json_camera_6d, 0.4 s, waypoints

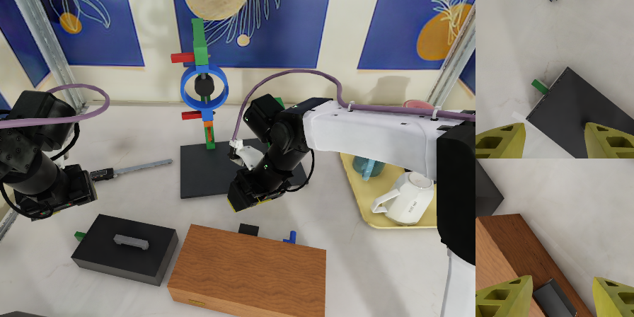R 15 96 622, -43 66 62, 74 -14 66, 41. L -304 81 547, -16 40 90, 90 -32 29, 42. Camera 606, -1 -70 -71
{"right": {"position": [0.015, 0.096, 0.622], "rotation": [-0.518, -0.742, 0.425, 0.740, -0.139, 0.658], "gripper": 0.041}, "left": {"position": [-0.304, 0.081, 0.547], "rotation": [-0.405, -0.861, 0.308, 0.901, -0.318, 0.294], "gripper": 0.042}}

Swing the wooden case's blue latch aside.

{"right": {"position": [0.092, 0.104, 0.597], "rotation": [-0.183, -0.669, 0.721, 0.873, 0.226, 0.432], "gripper": 0.042}, "left": {"position": [-0.282, 0.049, 0.509], "rotation": [-0.024, -0.948, 0.318, 1.000, -0.028, -0.008], "gripper": 0.042}}
